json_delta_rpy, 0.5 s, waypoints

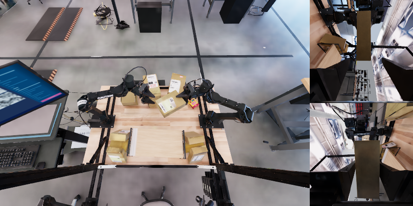R 49 -132 384, -29 96 1, -5 0 -100, 48. L 35 25 389, -52 -85 -2, 1 -3 100, 79. Camera -302 8 1051, 43 1 -90, 0 -100 -1

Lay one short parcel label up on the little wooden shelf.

{"right": {"position": {"x": 0.0, "y": -0.1, "z": 0.2}, "grip": 0.37}, "left": {"position": {"x": 10.8, "y": 18.0, "z": 0.1}, "rotation": {"roll": 0.2, "pitch": 0.0, "yaw": -0.2}, "grip": 1.00}}
